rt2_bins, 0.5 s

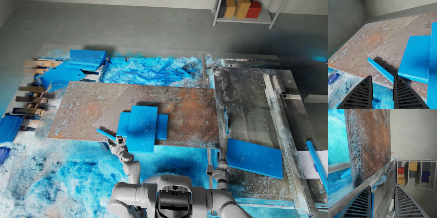R 377 -342 129, 94 -11 -32, 32 -4 95, 51. L 417 432 121, 63 52 -59, 40 -86 -33, 47. Camera -118 47 1459, 53 2 -85, 6 -100 1

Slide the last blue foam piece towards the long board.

0 116 71 124 129 134 90 146 139 148 126 106 120 179 155
